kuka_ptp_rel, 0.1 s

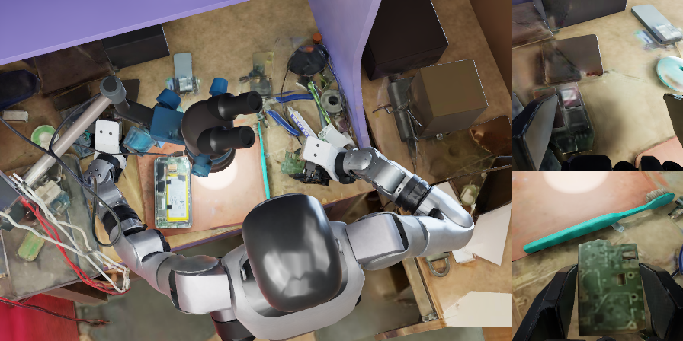R joints -4 -54 22 -27 30 33 27, 218 -94 46, 38 66 -65, 86 -51 -1, 46. L joints -38 33 3 55 -12 0 -45, 399 218 30, 77 -46 -45, -50 -87 4, 80. Camera -104 81 1288, 26 -7 -96, -27 -96 0

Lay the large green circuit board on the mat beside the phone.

R: PTP_REL {A1 -0.09, A2 0.35, A3 0.26, A4 -0.03, A5 0.00, A6 0.06, A7 -0.10}
R: GRIP(1.4)
L: PTP_REL {A1 0.00, A2 0.04, A3 0.02, A4 0.07, A5 -0.01, A6 -0.06, A7 -0.06}
L: GRIP(81.4)
